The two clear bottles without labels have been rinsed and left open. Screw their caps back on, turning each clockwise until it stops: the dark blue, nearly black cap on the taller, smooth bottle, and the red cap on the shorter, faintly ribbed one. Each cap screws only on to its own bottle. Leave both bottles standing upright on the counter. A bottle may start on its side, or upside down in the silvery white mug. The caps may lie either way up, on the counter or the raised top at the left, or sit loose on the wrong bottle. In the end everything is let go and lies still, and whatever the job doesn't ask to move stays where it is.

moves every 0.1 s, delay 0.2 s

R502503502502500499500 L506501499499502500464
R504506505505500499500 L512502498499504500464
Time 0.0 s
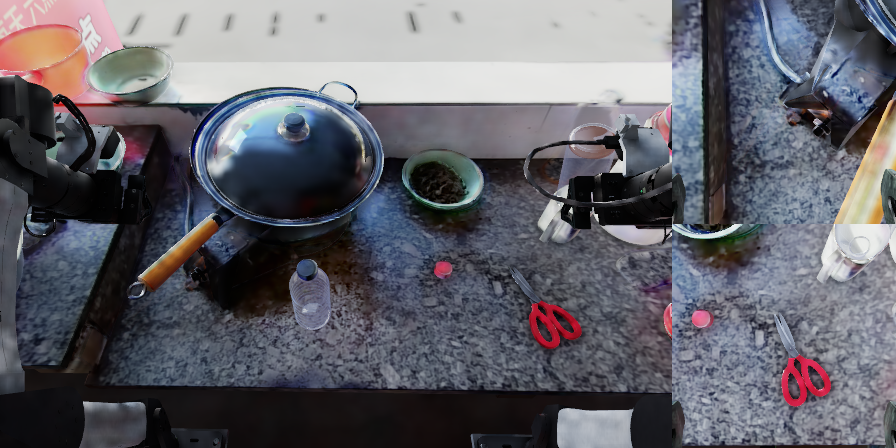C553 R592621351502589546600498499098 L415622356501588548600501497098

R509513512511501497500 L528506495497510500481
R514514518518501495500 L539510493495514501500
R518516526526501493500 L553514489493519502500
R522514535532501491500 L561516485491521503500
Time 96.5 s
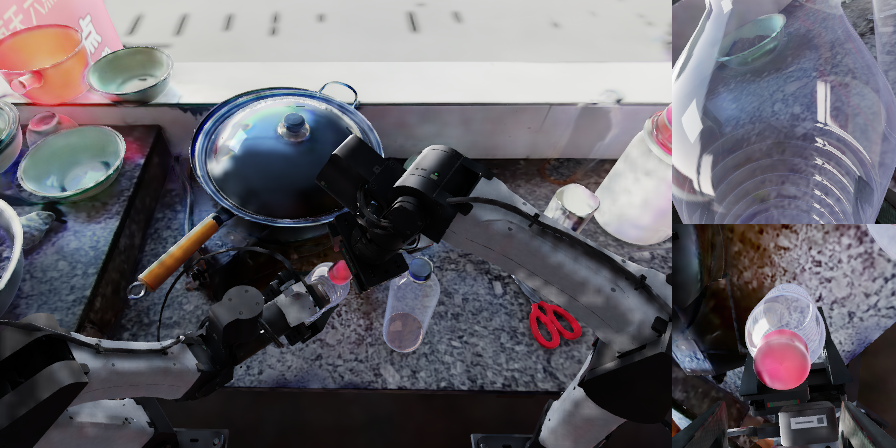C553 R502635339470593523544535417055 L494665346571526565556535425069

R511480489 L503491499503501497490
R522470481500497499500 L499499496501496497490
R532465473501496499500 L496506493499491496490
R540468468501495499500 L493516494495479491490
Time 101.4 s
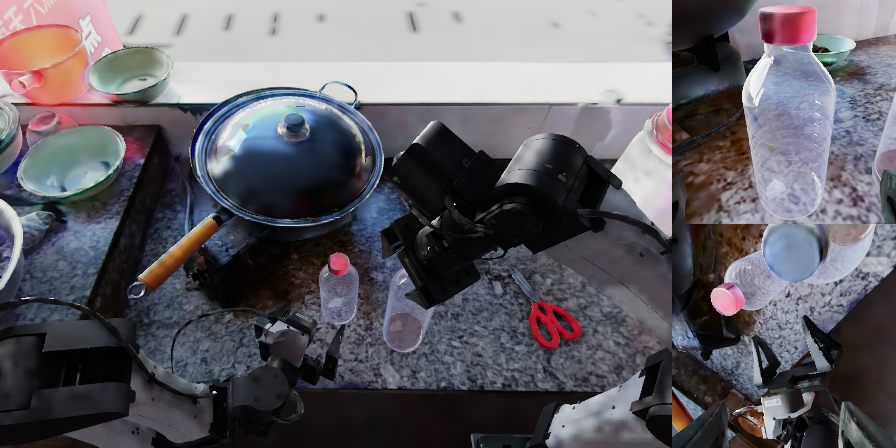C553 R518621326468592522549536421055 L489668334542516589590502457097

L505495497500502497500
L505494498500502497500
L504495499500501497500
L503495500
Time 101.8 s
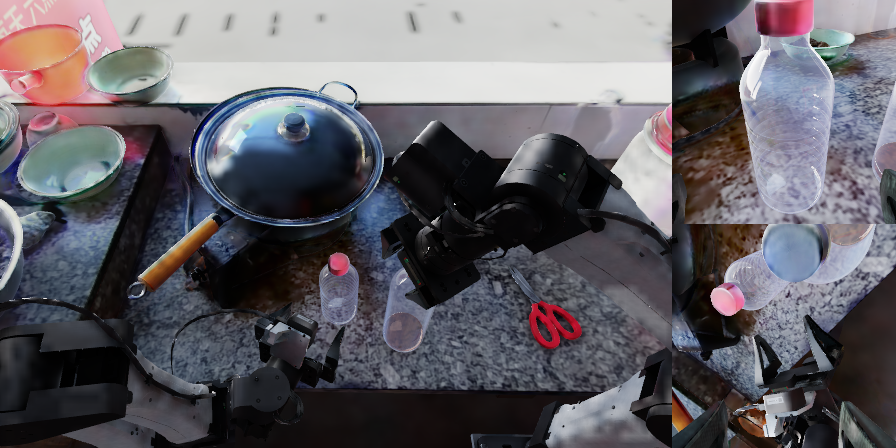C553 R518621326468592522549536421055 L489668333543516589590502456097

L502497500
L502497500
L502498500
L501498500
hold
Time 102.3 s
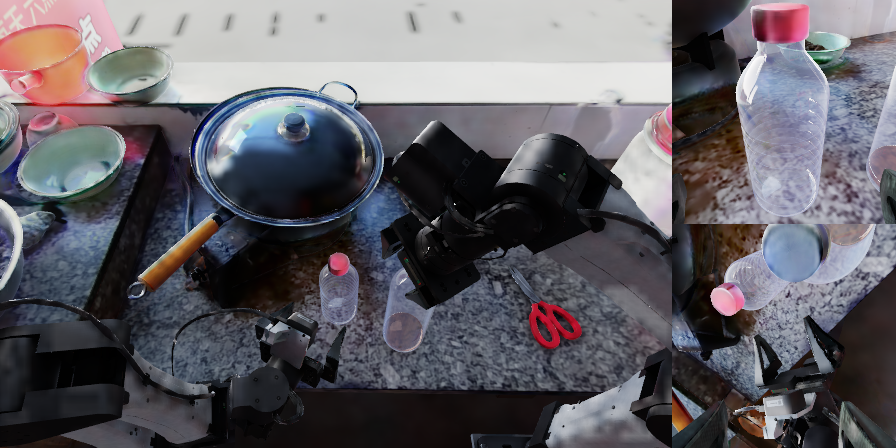C553 R518621326468592522549536421055 L490667333544515589590501455097

hold
hold
hold
hold
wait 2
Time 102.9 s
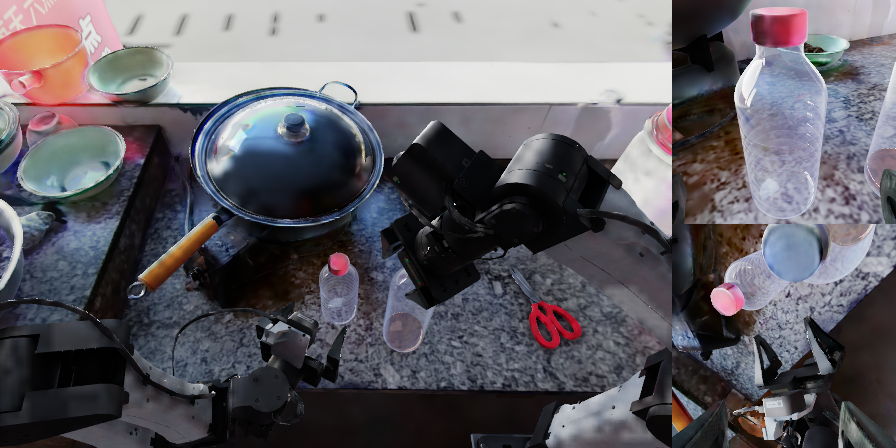C553 R518621326468592522549536421055 L490667333544515589589500455097

hold
hold
hold
hold
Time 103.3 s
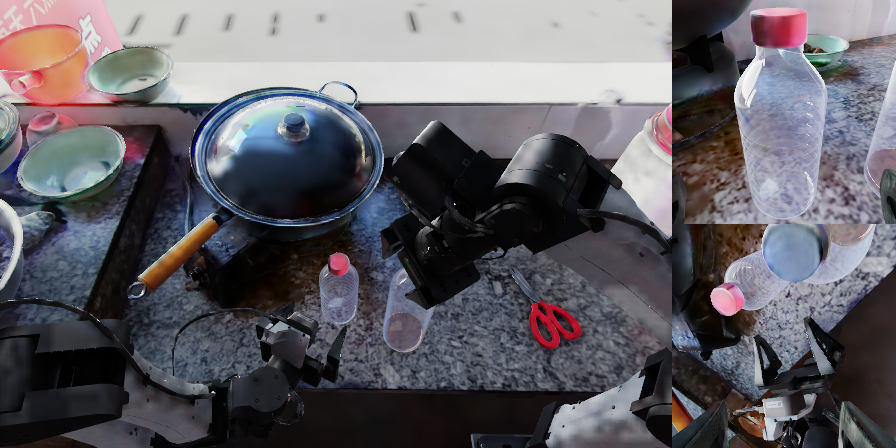C553 R518621326468592522549536421055 L490667333544515589589500455097

hold
hold
hold
hold
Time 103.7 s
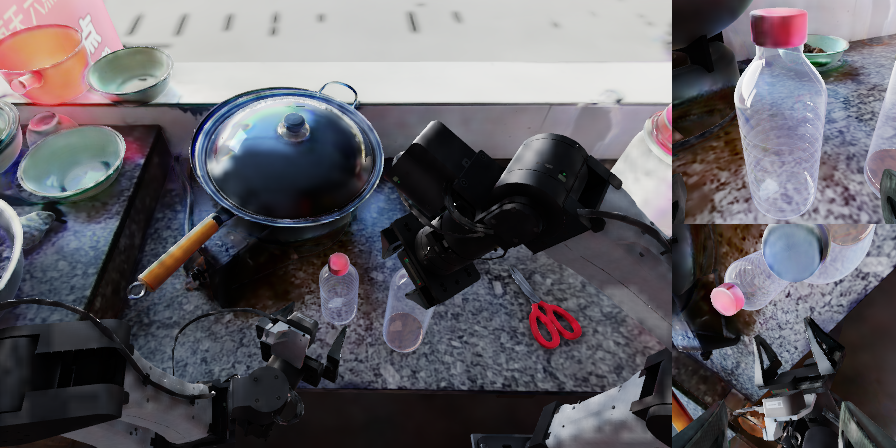C553 R518621326468592522549536421055 L490667333544515589589500455097

done
